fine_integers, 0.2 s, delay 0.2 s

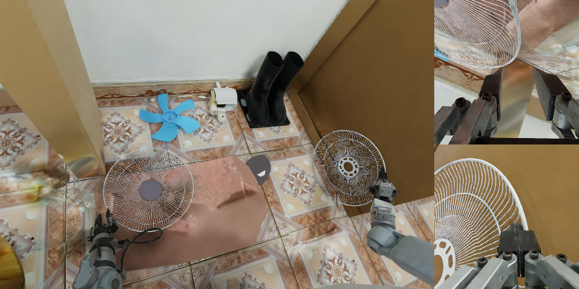R 396 -716 321, 88 -47 5, -39 -66 65, 2. L 347 362 97, 76 13 -63, -42 84 -34, 30. Camera 150 201 998, 45 -28 -85, -13 -96 25
39580,-71643,32076,17230,1833,15142,179,34717,36165,9744,-6919,21506,-1547,3035

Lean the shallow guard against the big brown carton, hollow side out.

39200,-73378,31109,16844,1686,15005,0,34708,36102,9744,-6933,21502,-1574,2995
